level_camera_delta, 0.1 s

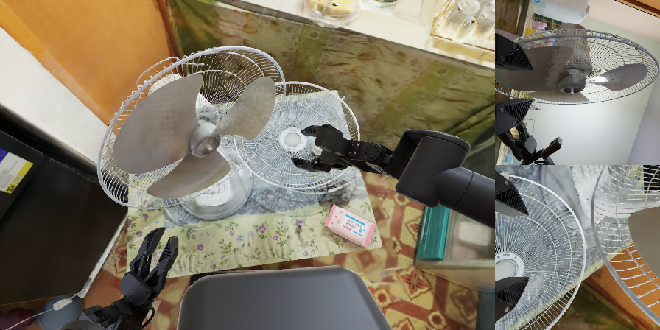R 146 700 324, -56 71 44, 36 -26 89, 74. L -186 638 65, 45 -37 81, 81 -21 -55, 36. Camera 898, 0 94 35, 100 0 0

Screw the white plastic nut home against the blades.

R506506509497498496499 L503485498500498495499
